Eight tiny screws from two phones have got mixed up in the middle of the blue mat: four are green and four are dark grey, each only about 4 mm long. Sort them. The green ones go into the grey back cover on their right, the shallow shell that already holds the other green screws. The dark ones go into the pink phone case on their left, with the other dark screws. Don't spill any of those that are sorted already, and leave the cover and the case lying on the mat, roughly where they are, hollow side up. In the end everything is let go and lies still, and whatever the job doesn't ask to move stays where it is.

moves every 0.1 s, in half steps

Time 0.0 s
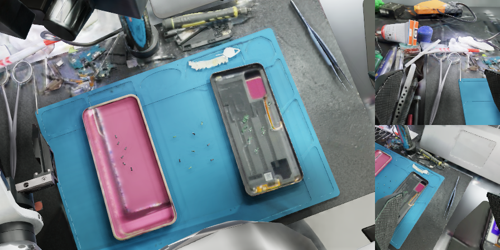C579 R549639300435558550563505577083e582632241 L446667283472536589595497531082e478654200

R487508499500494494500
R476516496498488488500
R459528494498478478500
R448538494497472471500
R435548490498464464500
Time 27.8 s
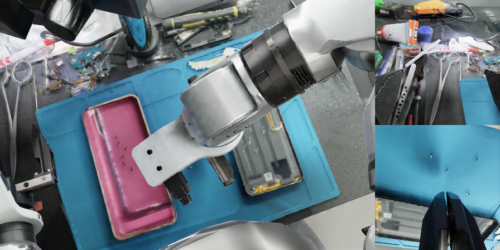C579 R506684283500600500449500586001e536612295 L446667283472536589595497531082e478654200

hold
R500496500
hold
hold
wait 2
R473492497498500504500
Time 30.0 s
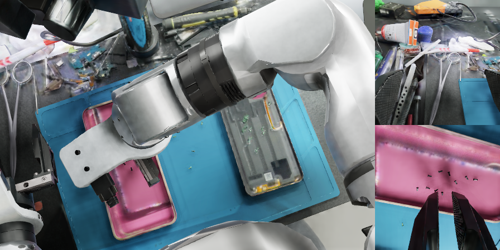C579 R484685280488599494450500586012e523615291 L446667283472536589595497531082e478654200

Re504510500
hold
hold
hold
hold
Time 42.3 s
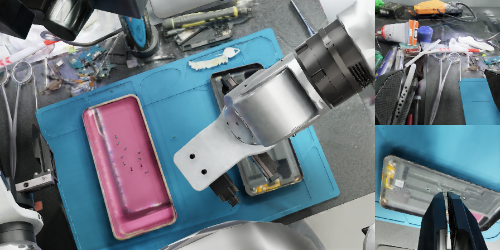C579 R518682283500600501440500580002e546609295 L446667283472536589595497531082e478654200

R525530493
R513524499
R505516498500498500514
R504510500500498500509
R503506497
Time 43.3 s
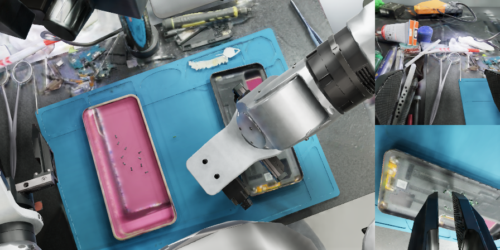C579 R520685282500600500438500579012e548610294 L446667283472536589595497531082e478654200

hold
hold
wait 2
R495484496
R491470496
R456468481500506500500
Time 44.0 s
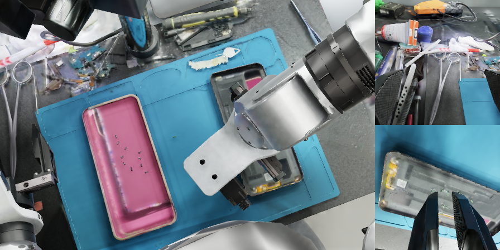C579 R518683282499600501438499578012e546611294 L446667283472536589595497531082e478654200

R425478471500510500500
R408498466499514497500
R415510475502516496500
R446518488501514498500
R475518498501510498500
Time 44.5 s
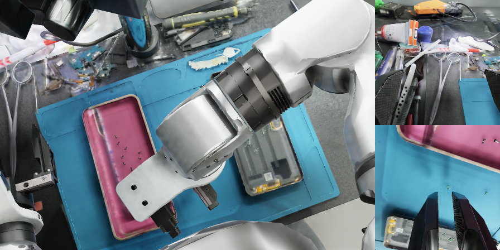C579 R502684275500600500443500582012e530619293 L446667283472536589595497531082e478654200

R495510507502506501500e491494501
R496504500e493490501
hold
hold
hold
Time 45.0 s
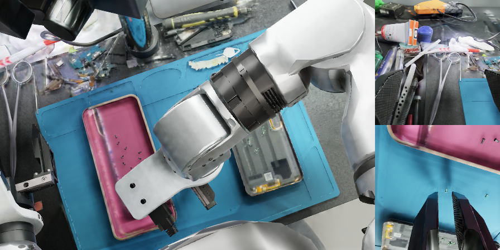C579 R501686275500600501443499582012e529618293 L446667283472536589595497531082e478654200

R499496502
R499496502
hold
hold
hold
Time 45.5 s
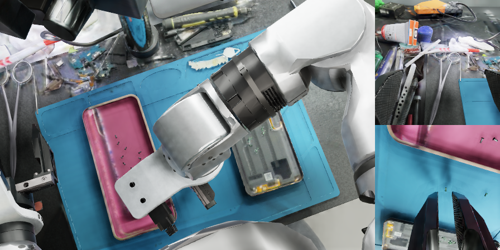C579 R501685275500600500444499583012e529618293 L446667283472536589595497531082e478654200

R497504501
R497508501
R497508503
R497508501
R500506500
R500504500e493492501
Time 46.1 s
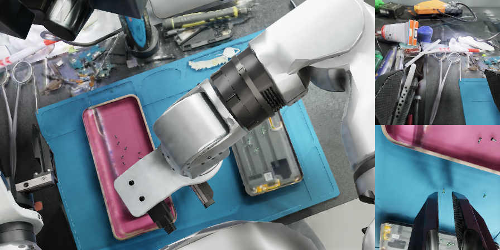C579 R501686276499600501444499583012e529618293 L446667283472536589595497531082e478654200

R501504498e493492501
R501504498
R502506496
R501508498
R500506500500500500495
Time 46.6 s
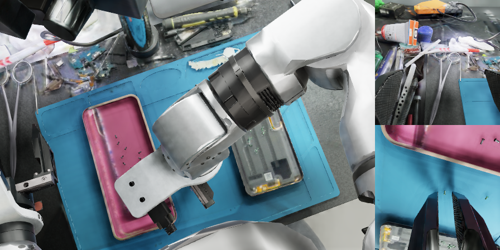C579 R501687275500600500444500583010e529617293 L446667283472536589595497531082e478654200

R500504500500500500495
R499504502500500500495
R497504503502498501495
R496504505
R495504507
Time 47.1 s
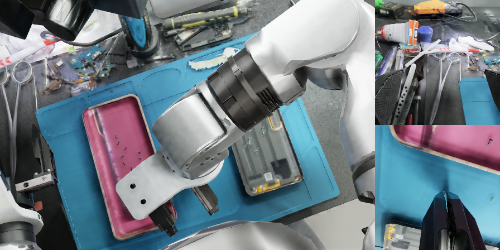C579 R502687274501600498444502583001e528617293 L446667283472536589595497531082e478654200

R495504507
R495504507
R495488507503500503508
R495470507
R497472503
R501484498
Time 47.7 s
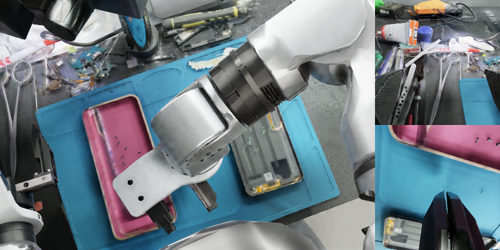C579 R501684275500600500444500583001e529615293 L446667283472536589595497531082e478654200

R500496500
hold
hold
hold
R520490510
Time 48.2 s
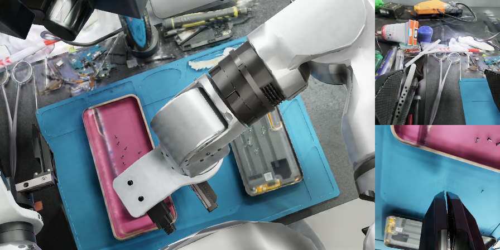C579 R501683276500600500444500583001e530614293 L446667283472536589595497531082e478654200

R538484518
R565486527
R578494532
R578502532
R567508526499494502500
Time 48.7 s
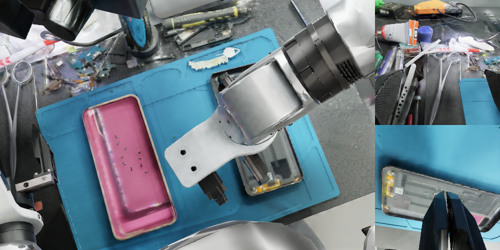C579 R517681283500600500446500584001e544608295 L446667283472536589595497531082e478654200

R546518515499494502500
R530526510500494500500
R516526502
R511520505
R507512503501500498514
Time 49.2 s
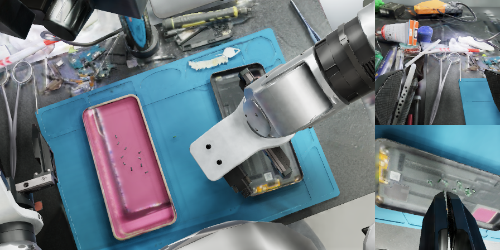C579 R521685285499600500444499583003e549608294 L446667283472536589595497531082e478654200

R504508502500500500510
R503506499500498500505
R503504499
R504504500
R504504500
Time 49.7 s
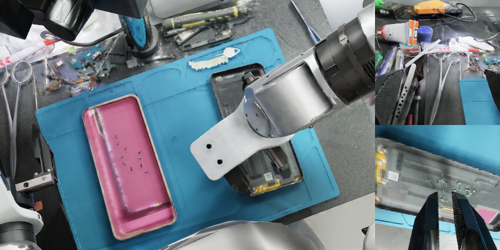C579 R522685285499600500444499583012e549608294 L446667283472536589595497531082e478654200

R504502500
R503502499
hold
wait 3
R496486500
R492472499
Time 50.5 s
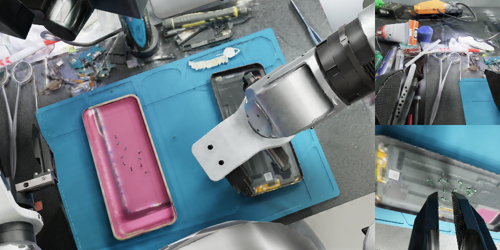C579 R521684285499600501443499582012e548608294 L446667283472536589595497531082e478654200

R463470500
R438478498
R405490499
R386496504
R396506506500506500500
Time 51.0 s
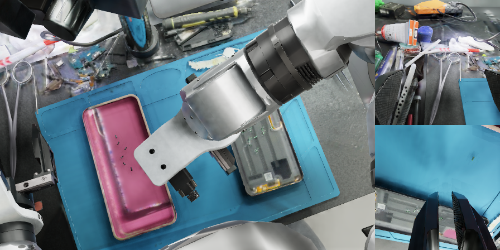C579 R504682284500600500441500581012e535609295 L446667283472536589595497531082e478654200

R417514511500508500500e434528486
R452516510502506501500e465526490
R471514512504504502500
R487504510
R491500507
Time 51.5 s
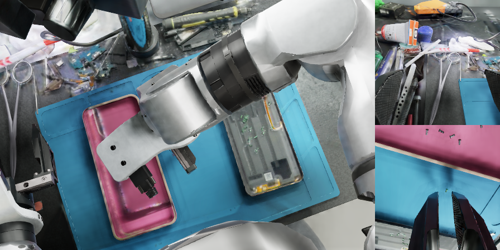C579 R496686285501600500444501583012e527614293 L446667283472536589595497531082e478654200

R492498503
R493496501
R493496501
R494496500
R496496500
R495496502
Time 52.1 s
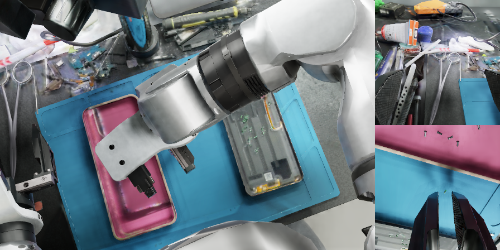C579 R496686285501600500444501583012e527614293 L446667283472536589595497531082e478654200

R497498501
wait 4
R500504500
R500508500
R499508502
R502510501
R502508501
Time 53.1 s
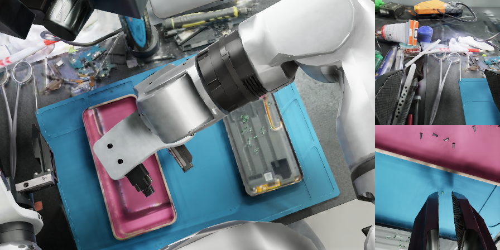C579 R495686285500600500444500583012e527614293 L446667283472536589595497531082e478654200

R503506499
R502504501
R503504499
R503506499
R502508501
R500506500500500500495
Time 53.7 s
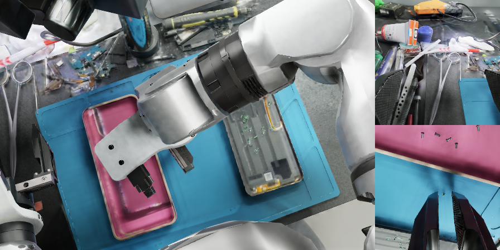C579 R496687285501600499444501583010e527615293 L446667283472536589595497531082e478654200

R500504500500500500495
R500504500502500501495
R499504502502500501495
R499504502
R502504501
R502504501
R500504500
R502488501502500501508
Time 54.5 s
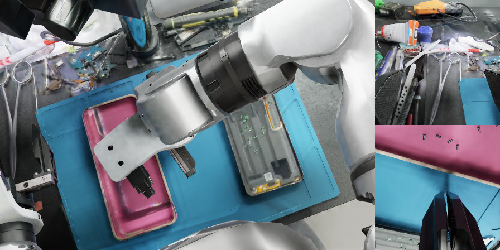C579 R495687285500600500444500583001e527614293 L446667283472536589595497531082e478654200

R502472501
R501474498
R501484498
R501494498
R501496498
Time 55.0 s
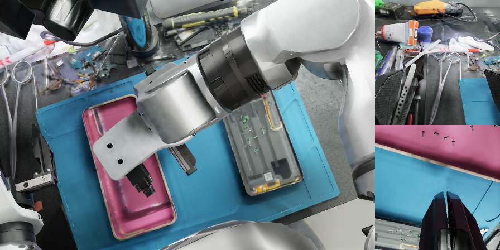C579 R495684285500600501444499583001e527613293 L446667283472536589595497531082e478654200

hold
hold
hold
hold
hold
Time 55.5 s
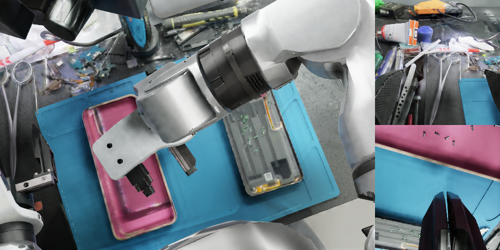C579 R496683285500600500444500583001e528612293 L446667283472536589595497531082e478654200

hold
R522492505
R544484508
R574486509
R593494506
R594506504
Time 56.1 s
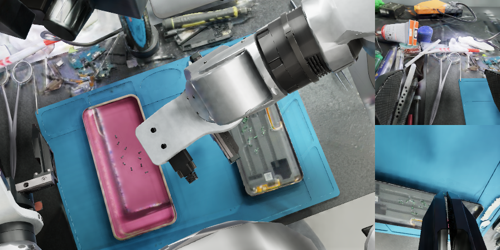C579 R510680289500600501447499585001e540608295 L446667283472536589595497531082e478654200

R584512502497492501500
R555522497497492501500
R540528497
R518528492
R512522498
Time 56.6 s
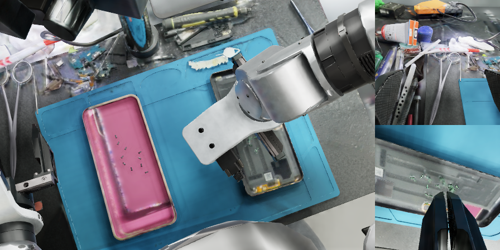C579 R520684289500600500444500583001e549607294 L446667283472536589595497531082e478654200

R506514500500498500514
R505510498500498500510
R503506497
R505506498
R505506498
R505506498
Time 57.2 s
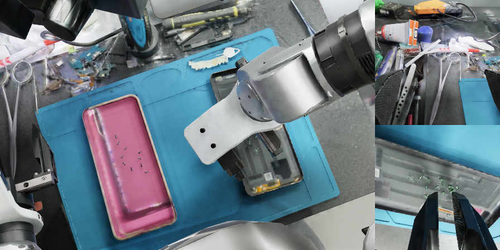C579 R520685289499600500444499583012e549608294 L446667283472536589595497531082e478654200

R503504497
hold
hold
hold
R503484499497502501513
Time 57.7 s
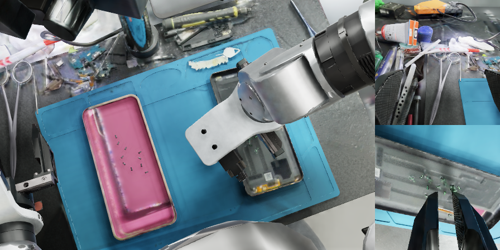C579 R520685289499600500444499583015e551607294 L446667283472536589595497531082e478654200

R506466502497502503513
R517452505490508520508
R527450503480514533500
R537454505474518548500
R539458505470520557500
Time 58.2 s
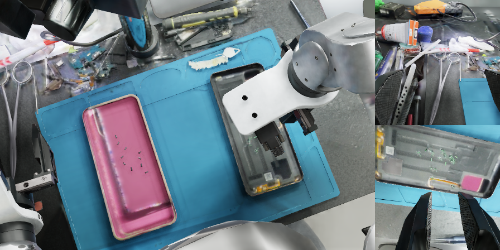C579 R526677292483598493454499589024e565600287 L446667283472536589595497531082e478654200

R533468505474516552500
R524474506480512544500
R507482503487504525500
R501488503495504513500
R497494501
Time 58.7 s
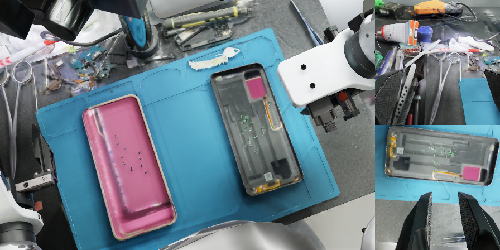C579 R532672293458589483461500592024e574597278 L446667283472536589595497531082e478654200

hold
hold
hold
hold
hold
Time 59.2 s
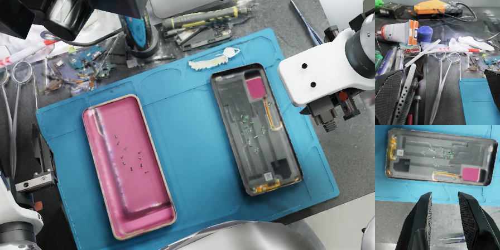C579 R531672293457588483462500592024e574597278 L446667283472536589595497531082e478654200

hold
hold
hold
hold
hold
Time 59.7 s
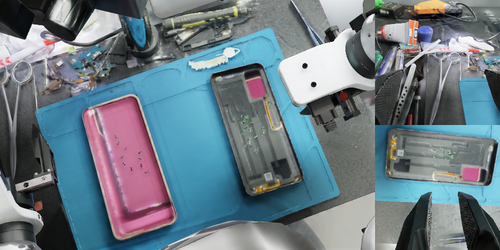C579 R531672292457588482462500593024e574597278 L446667283472536589595497531082e478654200

hold
hold
hold
hold
hold
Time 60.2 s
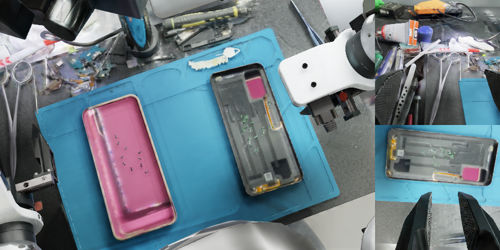C579 R531672292457588482462500593024e574597278 L446667283472536589595497531082e478654200

hold
hold
hold
hold
hold
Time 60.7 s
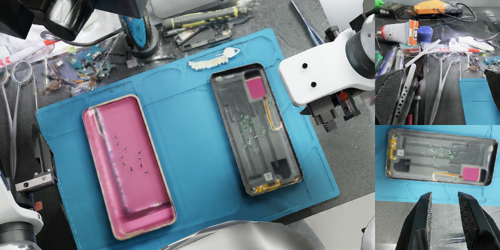C579 R531672292457588482462500593024e574597278 L446667283472536589595497531082e478654200

done
